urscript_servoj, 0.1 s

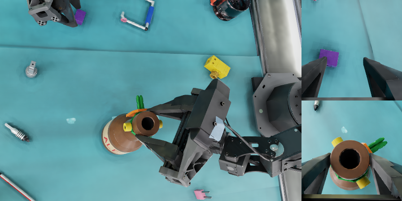R joints 17 2 22 -50 45 80, -41 -18 164, 35 61 -70, 86 -50 -1, 43. L joints 48 20 24 -66 50 101, 208 71 50, -31 -67 -67, -95 22 23, 43. Camera -114 199 696, 19 -38 -90, -9 -92 37
servoj([0.2973, 0.0395, 0.3910, -0.8793, 0.7803, 1.4022]) # right
rq_move(92) # right
servoj([0.8310, 0.3433, 0.4160, -1.1583, 0.8650, 1.7602]) # left
rq_move(92) # left

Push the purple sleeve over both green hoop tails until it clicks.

rq_move(255) # right
servoj([0.8615, 0.3502, 0.4217, -1.1438, 0.8015, 2.0328]) # left
rq_move(96) # left
